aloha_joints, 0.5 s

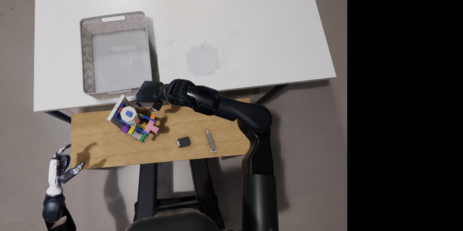R joints -81 -26 66 11 2 6 37, 452 47 177, -48 40 -78, 58 81 6, 29, tips -55 89 160, -59 138 172, -48 91 112, -66 101 104, -85 106 97. L joints 12 28 22 -16 -26 -6 -24, 322 307 183, 40 -91 8, 85 40 34, 66, tips -5 81 164, -6 165 169, 13 109 112, 26 107 111, 47 108 113. Camera 208 -24 1061, 22 -3 -97, -16 -99 -1
[0.208, 0.485, 0.388, -0.286, -0.453, -0.101, -0.413, 0.71, -0.005, 0.081, 0.164, -0.006, 0.165, 0.169, 0.013, 0.109, 0.112, 0.026, 0.107, 0.111, 0.047, 0.108, 0.113, -1.407, -0.456, 1.156, 0.190, 0.030, 0.113, 0.645, 0.31, -0.055, 0.089, 0.160, -0.059, 0.138, 0.172, -0.048, 0.091, 0.112, -0.066, 0.101, 0.104, -0.085, 0.106, 0.097]

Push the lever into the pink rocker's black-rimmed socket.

[0.208, 0.485, 0.388, -0.286, -0.453, -0.101, -0.413, 0.77, -0.005, 0.081, 0.164, -0.006, 0.165, 0.170, 0.013, 0.109, 0.112, 0.026, 0.107, 0.111, 0.047, 0.108, 0.113, -1.317, -0.568, 1.256, 0.009, -0.188, 0.169, 0.548, 0.37, -0.055, 0.089, 0.160, -0.059, 0.137, 0.172, -0.048, 0.091, 0.112, -0.066, 0.101, 0.104, -0.085, 0.106, 0.097]
